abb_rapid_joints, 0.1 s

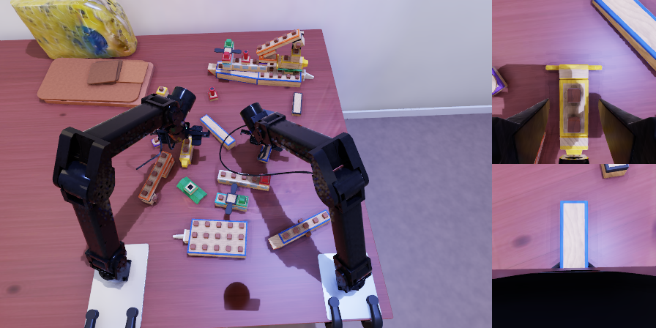R joints 33 122 86 -34 22 46, 427 -98 15, 47 -14 -87, -28 -96 0, 31. L joints -22 112 80 -45 -4 -19, 389 171 54, 26 0 -97, -3 -100 0, 49. Camera -110 -43 851, 47 2 -88, 4 -100 0
T_ROB_R: MoveAbsJ [33.1,122.1,86.2,-34.2,21.9,45.6], vmax, fine, tool0;
T_ROB_R: g_MoveTo 31.4;
T_ROB_L: MoveAbsJ [-21.8,111.6,80.1,-45.1,-3.9,-18.7], vmax, fine, tool0;
T_ROB_L: g_MoveTo 49.2;

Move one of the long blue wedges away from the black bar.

T_ROB_R: MoveAbsJ [33.1,122.4,86.0,-33.7,22.7,45.9], vmax, fine, tool0;
T_ROB_R: g_MoveTo 0.0;
